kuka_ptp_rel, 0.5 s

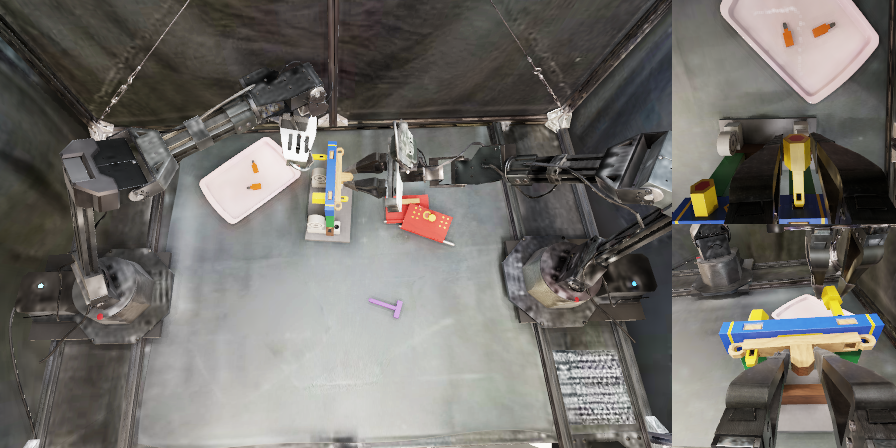R joints -35 5 42 133 40 -147, 196 -24 163, 11 96 -27, 99 -12 -2, 19. L joints 31 28 -27 7 98 -146, 251 87 159, 1 22 -98, 100 -7 0, 22. Camera -171 24 869, 35 -2 -94, -4 -100 1

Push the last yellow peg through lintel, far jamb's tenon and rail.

R: GRIP(0.0)
L: PTP_REL {A1 -0.39, A2 1.08, A3 -1.85, A4 -0.07, A5 0.81, A6 -0.28}
L: GRIP(0.0)
